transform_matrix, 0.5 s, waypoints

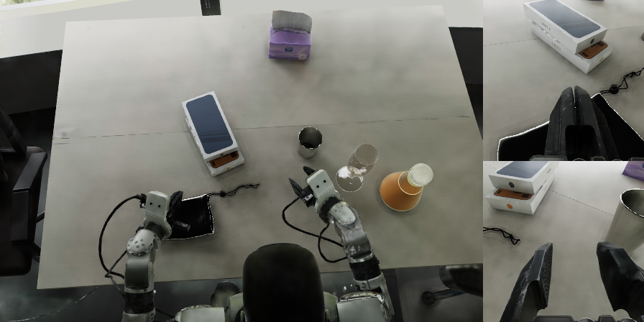R 335 -92 68, 79 51 -34, 55 -83 5, 42. L 304 201 81, 82 -42 -39, -41 -91 12, 1. Camera -3 59 1077, 36 -1 -93, -6 -100 -1
right matrix: 0.257 0.553 0.793 0.335 0.227 -0.832 0.506 -0.092 0.939 0.050 -0.339 0.068; gripper: 0.042
left matrix: 0.406 -0.408 0.818 0.304 -0.062 -0.905 -0.421 0.201 0.912 0.120 -0.393 0.081; gripper: 0.001

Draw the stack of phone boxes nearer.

right matrix: 0.366 0.590 0.720 0.385 0.282 -0.807 0.518 -0.030 0.887 0.013 -0.462 0.060; gripper: 0.018
left matrix: 0.587 -0.354 0.728 0.346 -0.170 -0.933 -0.317 0.176 0.791 0.062 -0.608 0.064; gripper: 0.000
